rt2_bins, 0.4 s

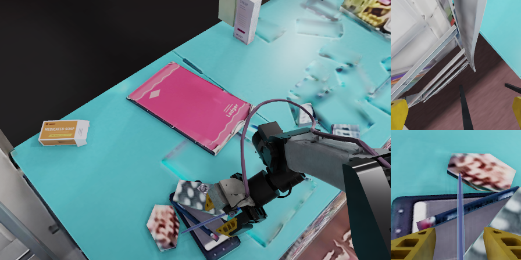R 361 -94 29, -23 79 -57, 92 37 13, 43. L 273 351 307, 43 -1 -90, -1 -100 1, 94. Camera 68 -33 698, 61 -4 -79, -7 -100 0

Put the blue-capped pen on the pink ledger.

0 127 128 127 128 129 129 183 128 128 128 128 128 128 0
